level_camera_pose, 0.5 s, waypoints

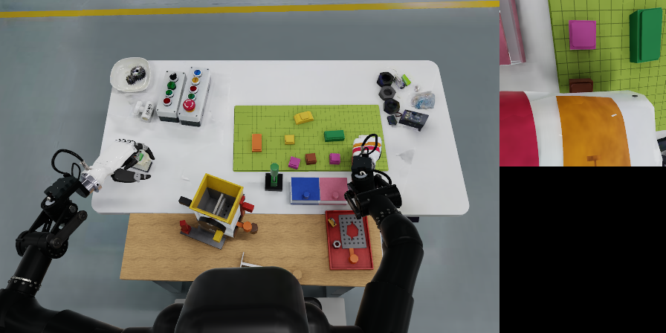R 336 1165 551, -17 97 15, 7 -14 99, 46, tips -72 106 182, -80 178 201, -69 120 145, -87 120 134, -108 124 127. L -285 980 438, 83 56 -8, 14 -6 99, 44, tips -1 135 172, 3 202 183, 17 144 132, 32 153 122, 53 161 116. Camera 1207, -1 91 41, 100 2 0
R584791388483597515507486599046t500500500i500500500m500500500r500500500l500500500 L429745360583556492514494599044t500500500i500500500m500500500r500500500l500500500

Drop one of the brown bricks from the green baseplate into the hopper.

R583795388484598515507486599052 L429745360583556492514494599050i500499500
